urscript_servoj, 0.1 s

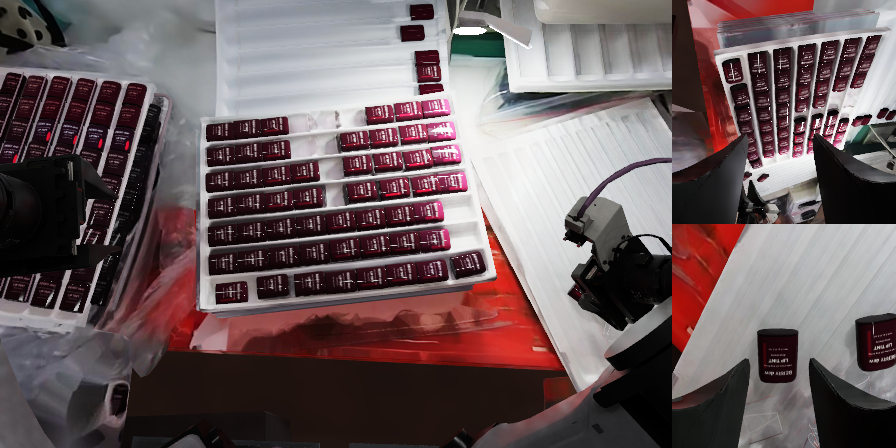R joints -50 114 64 -45 -30 -102, 243 -339 79, 33 38 -86, 77 -64 2, 44. L joints 34 78 80 -78 6 -64, 236 231 314, 26 5 -96, 96 12 27, 49. Camera 42 -24 800, 37 5 -93, 3 -100 -4
servoj([-0.8775, 1.9841, 1.1126, -0.7911, -0.5195, -1.7881]) # right
rq_move(127) # right
servoj([0.5977, 1.3586, 1.3992, -1.3579, 0.1014, -1.1178]) # left
rq_move(112) # left

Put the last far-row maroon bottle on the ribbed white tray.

servoj([-0.8746, 1.9779, 1.1084, -0.7872, -0.5156, -1.7841]) # right
rq_move(123) # right
rq_move(111) # left
